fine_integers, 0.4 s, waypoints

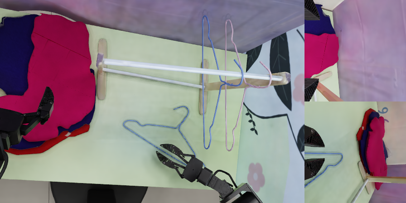R 184 -182 80, 43 77 -47, 87 -49 0, 22. L 370 229 325, 79 -11 -60, -15 -99 -2, 105. Camera 301 56 943, 7 -22 -97, 6 -97 22
18428,-18234,8028,-20017,-11778,-11978,2179,36986,22944,32509,27561,-2304,13844,10520

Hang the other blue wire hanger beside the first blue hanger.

19413,-16737,1505,-20036,-11782,-12001,2198,36985,22944,32509,27561,-2304,13844,10520
